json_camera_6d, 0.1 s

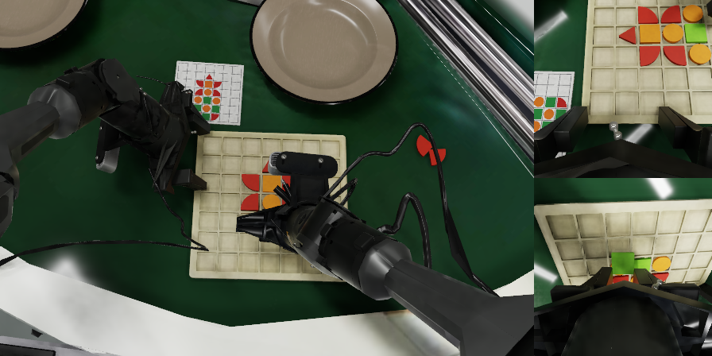R 34 62 865, -13 4 99, -99 -7 -12, 24. L -98 -32 915, 45 31 84, -2 94 -34, 76. Camera 865, 5 -36 -93
{"right": {"position": [0.034, 0.062, 0.865], "rotation": [-0.065, 0.997, -0.046, -0.990, -0.070, -0.124], "gripper": 0.024}, "left": {"position": [-0.098, -0.032, 0.915], "rotation": [0.893, -0.138, -0.428, -0.018, 0.940, -0.341], "gripper": 0.076}}

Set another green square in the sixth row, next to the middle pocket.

{"right": {"position": [0.031, 0.061, 0.870], "rotation": [-0.048, 0.998, -0.043, -0.991, -0.053, -0.126], "gripper": 0.011}, "left": {"position": [-0.100, -0.016, 0.921], "rotation": [0.900, -0.140, -0.413, -0.032, 0.924, -0.381], "gripper": 0.076}}
